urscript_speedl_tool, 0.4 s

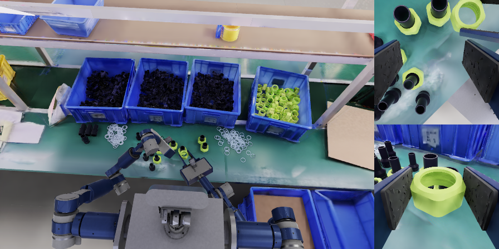R 16 1156 550, -48 26 84, 87 0 50, 47. L -71 1091 554, 27 93 24, 66 0 -75, 60. Camera 1246, 2 84 55, 100 -3 0

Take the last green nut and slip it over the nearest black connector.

speedl(in_tool([0.028, -0.042, 0.018, 0.14, 0.01, -0.04]), a=5) # right
rq_move(131) # right
speedl(in_tool([0.013, 0.008, 0.001, 0.00, -0.03, 0.00]), a=5) # left
rq_move(75) # left
